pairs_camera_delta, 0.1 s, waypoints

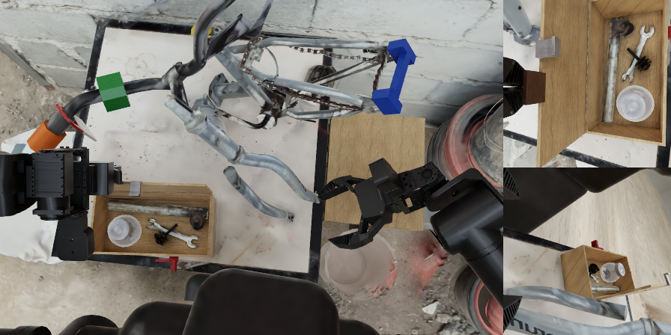R 140 113 862, -84 37 40, -12 -84 53, 94. L -273 8 812, 1 -7 100, -100 -3 1, 0. Camera 1051, 0 -22 -98

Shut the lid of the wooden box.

R: position x=+0 y=+1 z=+0 rotation rx=+0.3 ry=-0.1 rz=+0.0 | L: position x=-1 y=+14 z=-3 rotation rx=+0.0 ry=+0.0 rz=+0.2
